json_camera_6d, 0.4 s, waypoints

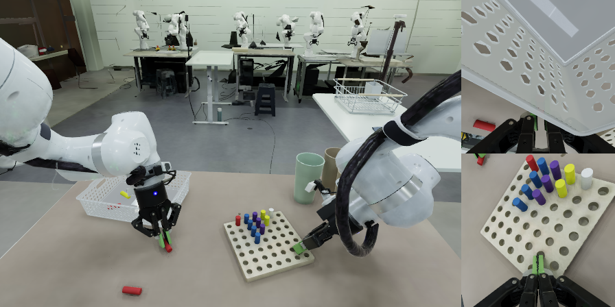R 175 243 676, -66 62 42, 52 -3 85, 0. L -178 233 705, 19 95 25, 80 -29 52, 12. Camera 565, 1 -88 -48
{"right": {"position": [0.175, 0.243, 0.676], "rotation": [-0.543, -0.782, 0.307, 0.521, -0.026, 0.853], "gripper": 0.000}, "left": {"position": [-0.178, 0.233, 0.705], "rotation": [-0.565, -0.102, 0.819, 0.804, -0.292, 0.518], "gripper": 0.012}}

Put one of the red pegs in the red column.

{"right": {"position": [0.175, 0.243, 0.676], "rotation": [-0.543, -0.782, 0.307, 0.521, -0.026, 0.853], "gripper": 0.000}, "left": {"position": [-0.130, 0.209, 0.691], "rotation": [-0.401, -0.494, 0.771, 0.915, -0.256, 0.312], "gripper": 0.000}}
